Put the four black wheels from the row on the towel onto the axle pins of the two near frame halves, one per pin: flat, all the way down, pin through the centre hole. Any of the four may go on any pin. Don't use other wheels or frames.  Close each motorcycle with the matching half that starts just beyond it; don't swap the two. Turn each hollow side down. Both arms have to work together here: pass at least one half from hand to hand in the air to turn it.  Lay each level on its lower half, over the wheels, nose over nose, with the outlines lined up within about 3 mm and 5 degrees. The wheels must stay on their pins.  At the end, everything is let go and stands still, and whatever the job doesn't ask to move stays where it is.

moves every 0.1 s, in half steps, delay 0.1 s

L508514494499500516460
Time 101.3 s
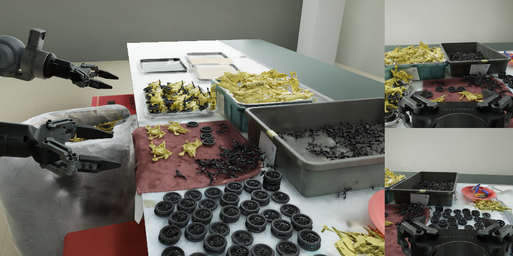C523 R475562367591526533533502406102e322540310 L450564472596527505506499400102e287538466

L517528487497498532460
L527518482497498535460
L528516481496498534474e591530601
L528520481496498534486e623480721
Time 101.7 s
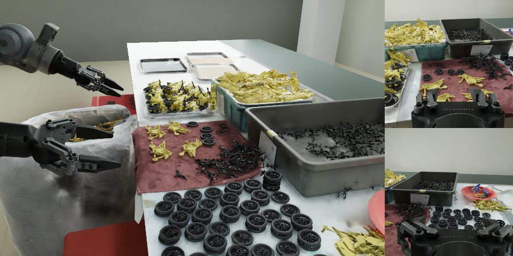C523 R475562367591526533533502406102e322540310 L452571470587548506509497400057e298543472

L525526483503502536495
L521536484502502542500e679432698
L523538490503502543500e683434644
L524536494503500543500e675442595
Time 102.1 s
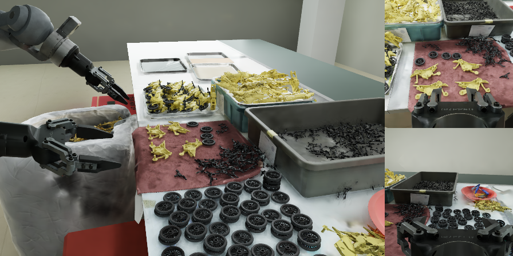C523 R475562367591526533533502406102e322540310 L457576465573569504510496401048e325537507

L526532498502498539500
L518516501502498522500
L517516499501500517500e572474515
L512522493498500524500e581466516
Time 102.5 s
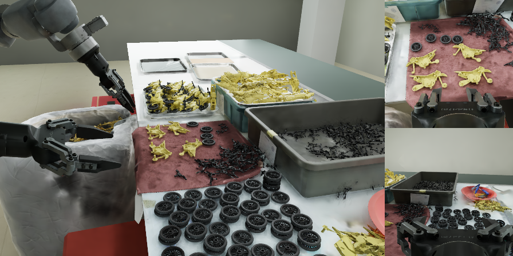C523 R475562367591526533533502406102e322540310 L460581463555584504511498401048e351530517

L520518503502498522500
L512512503501498512500
L507512499500498510500e541476507
L506512498500498513500e549468510
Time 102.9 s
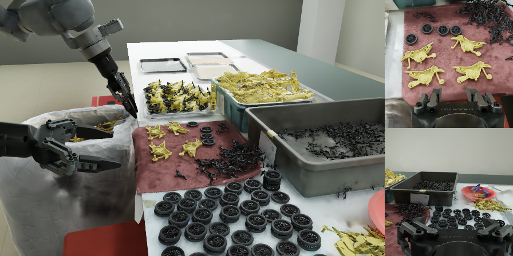C523 R475562367591526533533502406102e322540310 L462584462544590504511498401048e363526518

L512510503501498514500
L510514500501500514500
L510514497500500513500e546474500
L507510499500498510500e540464509
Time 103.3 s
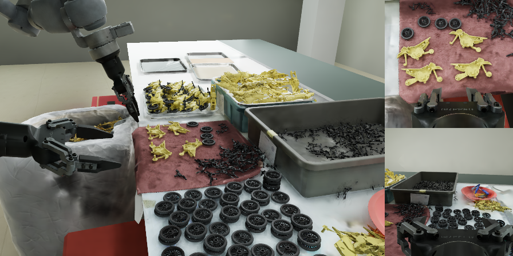C523 R475562367591526533533502406102e322540310 L464587461535594503512499401048e371522519

L505504506
L501502504
hold
hold
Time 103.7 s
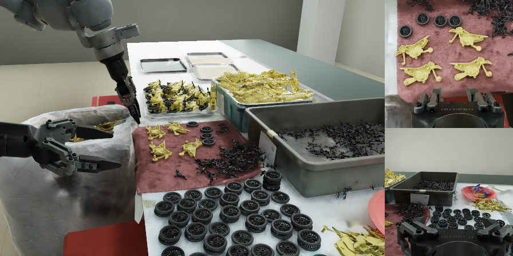C523 R475562367591526533533502406102e322540310 L464587461532595504512500401048e376519519

hold
L529508505500488500500
L558514506500476500500
L566516504500474500500e559492472
L567514509501474502500e563482474
L571514513501472502500
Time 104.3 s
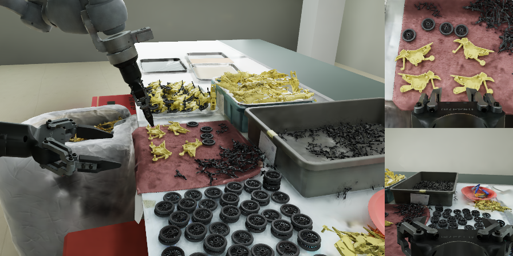C523 R475562367591526533533502406102e322540310 L475590461531595508527499404048e384519514

L565516508500474500500
L564518511500472500500e556484467
L571516511500470500500e565474463
L570514512501474502500
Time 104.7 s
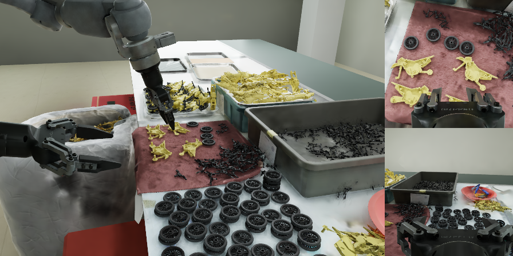C523 R475562367591526533533502406102e322540310 L488592462528595514545499411048e395518507

L564518511501474502500
L564518511500472500500
L560514509500474500500e549482452
L540508509500484500500e536476472
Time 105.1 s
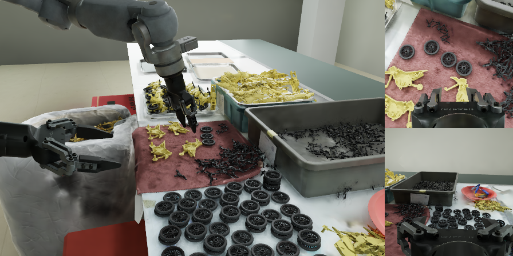C523 R475562367591526533533502406102e322540310 L501596463525595519561499421048e405516497

L531512511503488500500
L525518506501488502500
L526518500500490500500
L522514506500490500500
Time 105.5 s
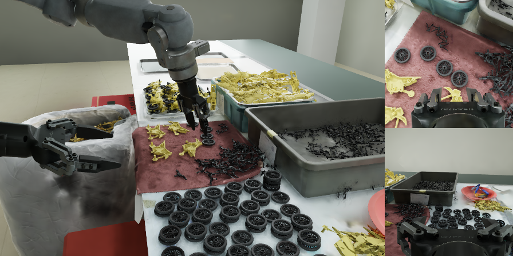C523 R475562367591526533533502406102e322540310 L507598464523595521568500426048e411513491

L516512505500492500500e517484487
L516508501e515480491
L515506506502496499500
L513508500500494500500
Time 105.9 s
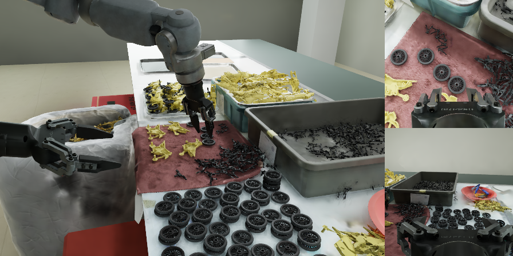C523 R475562367591526533533502406102e322540310 L511600465522595522571500430048e414511488

L512508499
L510506500500496500500
L506502501
Le504490502
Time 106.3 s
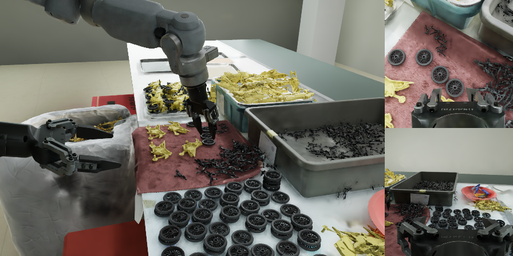C523 R475562367591526533533502406102e322540310 L512602465521595523573500432048e416511485

Le504490505
hold
hold
hold
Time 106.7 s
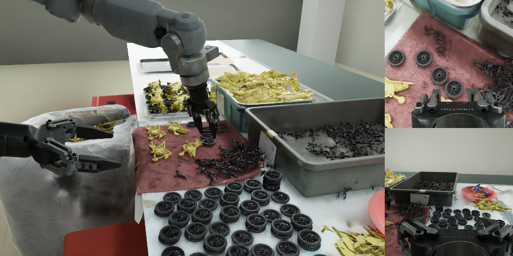C523 R475562367591526533533502406102e322540310 L513601465521595523573500432048e416510485

hold
L500514500
L503526500
L498528501
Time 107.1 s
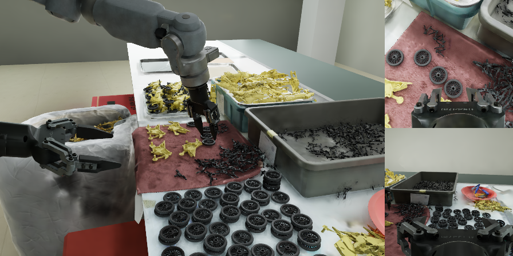C523 R475562367591526533533502406102e322540310 L513603465522595523573500432048e417510484

L497524500
L498514501
L499510498
L499504498500500500484
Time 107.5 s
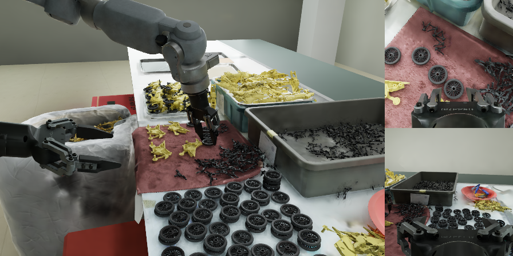C523 R475562367591526533533502406102e322540310 L513606465521595523574500432048e417511483

L499504498500500500484
L499502498500502500488
L497502500500502500493
L497502500500500500493
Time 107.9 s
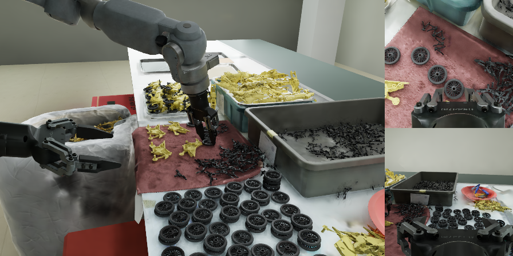C523 R475562367591526533533502406102e322540310 L513607465522595523573500432039e417511483

L500502500500500500493
L488462491500504500490
L478422484500508500490
L467432464499514498490
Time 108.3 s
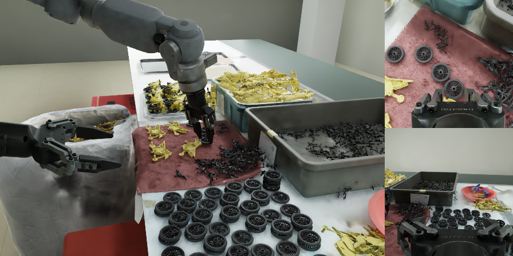C523 R475562367591526533533502406102e322540310 L511603465521595523573501431039e415511486

L457466447498520497490e481484547
L439494444499522498490e479490544
L440494452500524500490
L443492446500524500490
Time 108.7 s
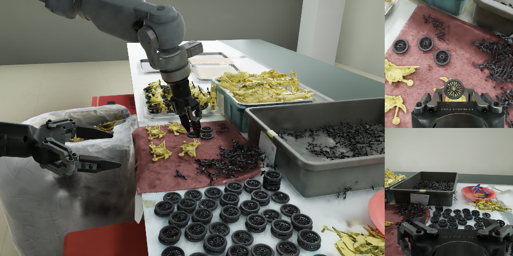C523 R475562367591526533533502406102e322540310 L501597457524595520564500423039e411508495

L440496448500522500490
L461498467499514498490
L462496471499514498490
L453496465500516500490e496480521
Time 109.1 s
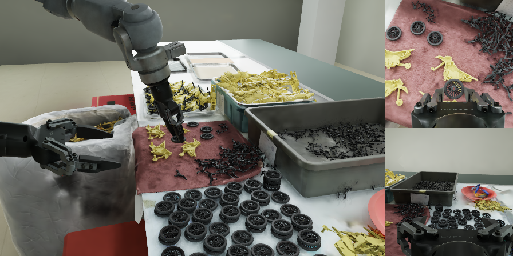C523 R475562367591526533533502406102e322540310 L492597449527595517553500415039e408508500

L444498457500518500490e499476518
L466494469499514498490
L474502480500510500490
L478510482500508500490
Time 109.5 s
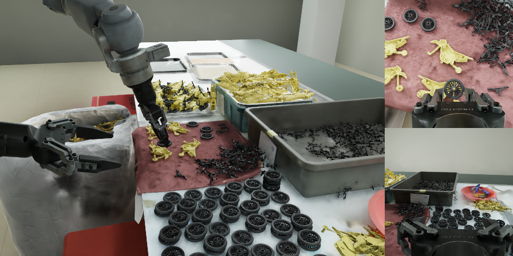C523 R475562367591526533533502406102e322540310 L483597443528595514545500411039e407506503

L477514480500508500490
L481512485500508500490e505482504
L486508488e508476504
L491502495500504497490
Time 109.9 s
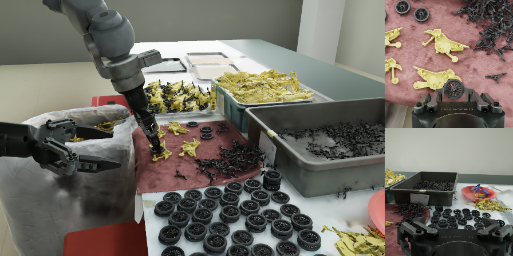C523 R475562367591526533533502406102e322540310 L478600440528595512540500408039e407505503

L491502492
L491504492500504500490
L494508495
L498510497e509486498
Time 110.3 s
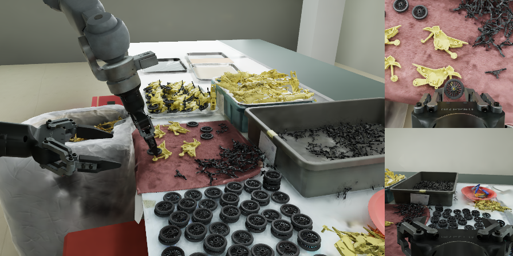C523 R475562367591526533533502406102e322540310 L477601439529595512538500407039e408504503

L502506499e509484498
L507498502
L506496501
L502496499
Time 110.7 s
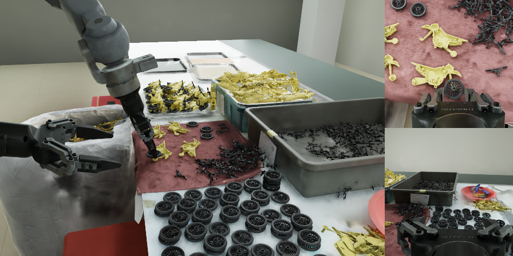C523 R475562367591526533533502406102e322540310 L476602439529595512537500407039e408503503

L502496499
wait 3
L502500499
hold
L503504500
L503510500
L500510500
